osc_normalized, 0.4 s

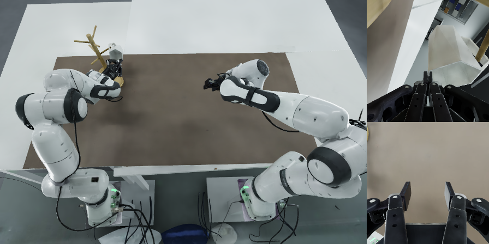R 470 -167 206, 32 49 -81, 9 -87 -49, 50. L 753 344 121, 92 -37 -12, 28 40 87, 3. Camera -183 -6 1118, 45 -2 -89, -3 -100 0

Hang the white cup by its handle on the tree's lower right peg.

[0.000, 0.000, 0.000, 0.000, 0.000, 0.000, -0.13, -0.037, 0.143, -0.068, 0.011, 0.008, 0.003, 1.00]
